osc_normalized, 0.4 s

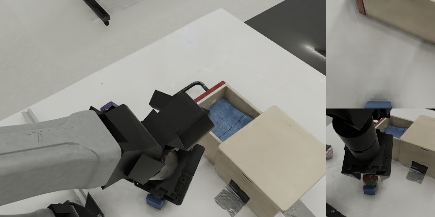R 191 12 43, 38 19 -90, 46 -89 0, 57. Camera 65 -168 585, 35 47 -81, 81 -59 0

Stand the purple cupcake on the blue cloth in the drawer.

[-0.002, 0.003, 0.136, 0.024, -0.029, 0.013, -0.54]
